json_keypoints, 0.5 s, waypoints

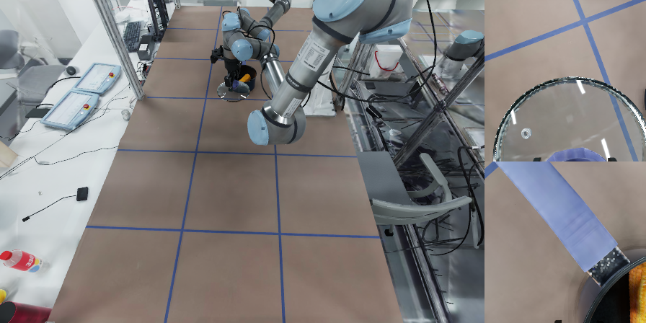R 447 -194 62, 0 0 -100, -75 66 0, 36. L 429 87 170, 0 0 -100, -35 -94 0, 63. Camera 353 1142 1000, 2 -57 -82, -100 -3 0
{"right": {"points": [447.3, -193.8, 181.6, 468.1, -212.1, 61.6, 426.3, -175.5, 61.6]}, "left": {"points": [429.2, 86.6, 290.0, 414.1, 47.8, 170.1, 443.4, 125.3, 170.0]}}

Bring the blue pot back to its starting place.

{"right": {"points": [448.8, -196.3, 245.5, 469.6, -214.2, 125.5, 428.2, -177.9, 125.5]}, "left": {"points": [429.4, 86.5, 290.0, 421.5, 66.9, 170.0, 436.4, 106.3, 170.0]}}
